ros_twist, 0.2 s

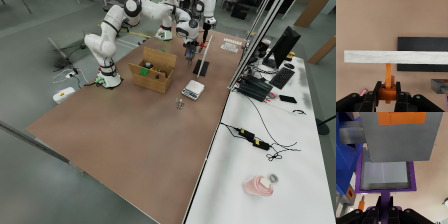R 486 138 199, -10 62 -77, -99 -13 2, 15. L 561 288 212, 10 1 -99, 13 -99 0, 27. Camera 847 -1159 868, -23 55 -81, 88 47 7

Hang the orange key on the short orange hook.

right_twist: {linear: {x: 0.006, y: 0.001, z: 0.000}, angular: {x: 0.00, y: 0.00, z: 0.00}}
right_gripper: {position: 0.000}
left_twist: {linear: {x: -0.001, y: 0.002, z: 0.000}, angular: {x: 0.00, y: 0.00, z: 0.00}}
left_gripper: {position: 0.000}
